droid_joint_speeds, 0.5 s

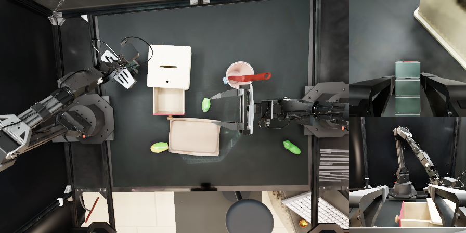R joints -7 1 58 -8 -69 3, 33 -29 227, 0 99 17, 100 0 0, 66. L joints 47 -12 59 -4 24 13, 197 276 30, 23 -28 -93, -77 -64 0, 36. Camera 97 20 901, -11 10 -99, -5 -99 -10

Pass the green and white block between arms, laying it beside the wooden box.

[0.00, 0.00, 0.00, 0.00, 0.00, 0.00, 0.00, 0.00, 0.00, 0.00, 0.00, 0.00, -0.01, 1.00]
